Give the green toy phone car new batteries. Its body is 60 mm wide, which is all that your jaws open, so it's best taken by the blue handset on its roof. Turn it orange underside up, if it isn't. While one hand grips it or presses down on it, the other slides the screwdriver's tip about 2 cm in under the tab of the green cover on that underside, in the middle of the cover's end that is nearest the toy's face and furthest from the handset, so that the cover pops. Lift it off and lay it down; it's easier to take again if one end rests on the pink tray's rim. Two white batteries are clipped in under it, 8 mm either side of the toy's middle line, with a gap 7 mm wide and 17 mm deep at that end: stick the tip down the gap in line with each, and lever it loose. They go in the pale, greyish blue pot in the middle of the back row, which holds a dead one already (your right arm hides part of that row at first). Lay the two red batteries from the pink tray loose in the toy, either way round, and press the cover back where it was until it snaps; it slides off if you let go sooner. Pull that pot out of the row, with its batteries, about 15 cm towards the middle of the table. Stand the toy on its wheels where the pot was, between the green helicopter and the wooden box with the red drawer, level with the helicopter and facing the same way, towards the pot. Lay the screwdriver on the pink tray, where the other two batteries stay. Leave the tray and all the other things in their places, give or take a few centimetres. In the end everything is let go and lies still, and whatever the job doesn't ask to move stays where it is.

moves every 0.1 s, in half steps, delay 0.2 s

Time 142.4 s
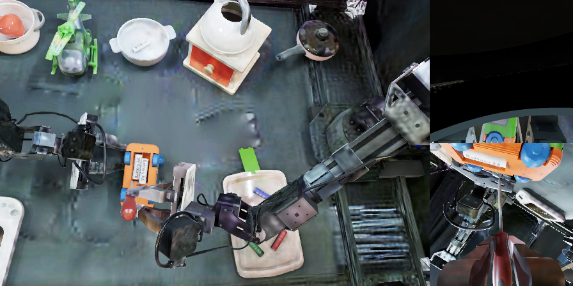C568 R489640278406527522496554416016 L488675305591542502505484599022

R507532511504500494490
R507530511504498494490
R505526510504498494490
R505524510504500494490
R505520508504500494490
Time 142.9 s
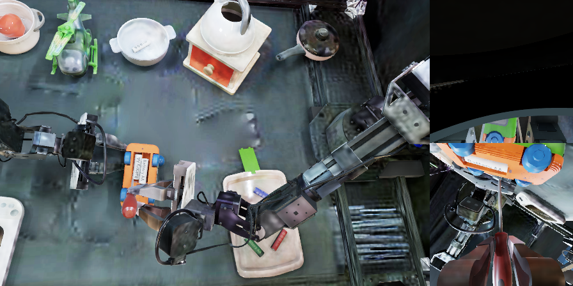C568 R489641279406527522496554416016 L488675305591542502505484599022

R507520509504500494490
R507520511
R505520510
R506518506
R506522506
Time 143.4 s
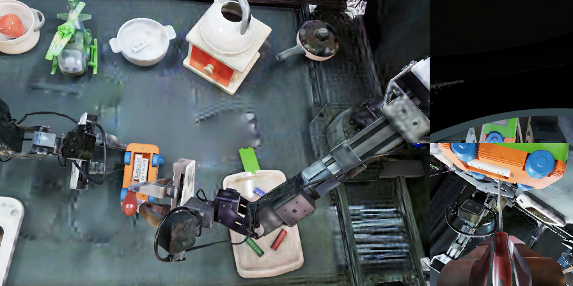C568 R489642280407528522496555416016 L488675305591542502505484599022

R508528507
R507532509
R507536509504498496490
R505540510506500494490
R505546508508500495490
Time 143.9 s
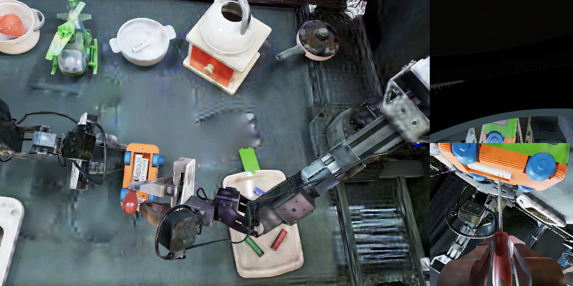C568 R490643281406527522496554416016 L488675305591542502505484599022

R506544506506500494490
R508538507505500492490
R508536505505500492490
R508536505505500492490
R508536507505500492490
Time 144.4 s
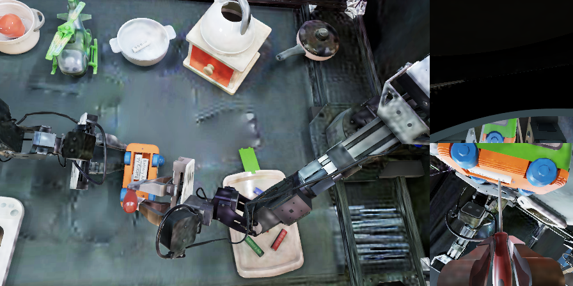C568 R489644281406526522496556417016 L488675305591542502505484599022

R508536507505500492490
R508530505502500494490
R506522504
R504516502
R504514502
R504510502
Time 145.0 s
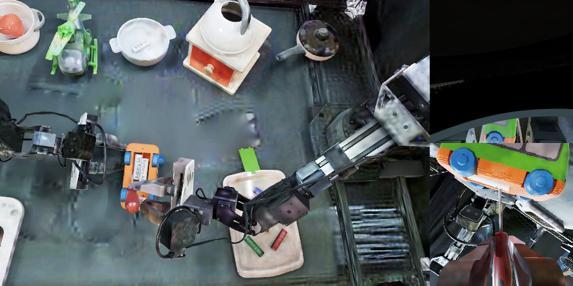C568 R490646282406526522497557418016 L488675305591542502505484599022

R504510502
R504510502
R504510502
R502510502
R502510502
R502510502
R502510502
R502508502
R502508502
R502508502
R502508502
R502508502
R502508502
R502508502
R502508502
R502508502
R502510498508502497490
R502512494516502495490
R501512492523502494490
R498512494522502496490
R498510494522504496490
R498508494520504498490
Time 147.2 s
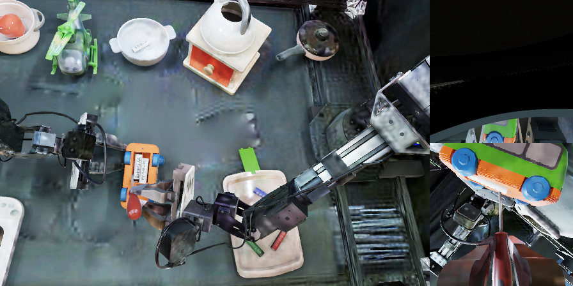C568 R490648280407526525499567426016 L488675305591542502505484599022

R496508494520504498490
R496508494520504498490
R496506494520504498490
R496506494520504498490
R496506494520504500490
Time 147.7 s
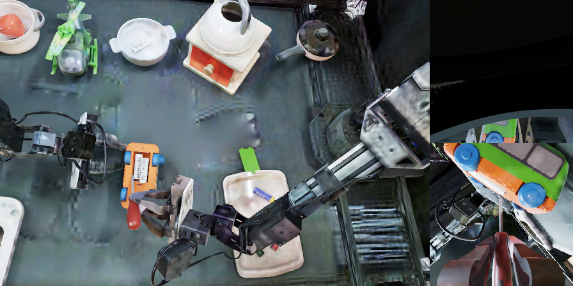C568 R490651278408523531500580440016 L488675306591542503505484599022

R496504494522502500490
R496504494522502500490
R496502496522504500490
R496500496522504500490
R494498496522504500490
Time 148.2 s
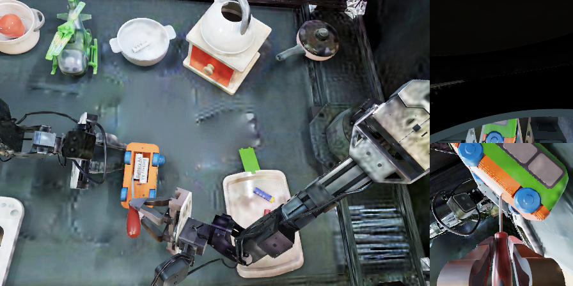C568 R490654276408519535502590456016 L488675306591542503505484599022

R494494496522504500490
R495492492522504500490
R495488490518504501490
R495480488514504503490
R493472481508502505490
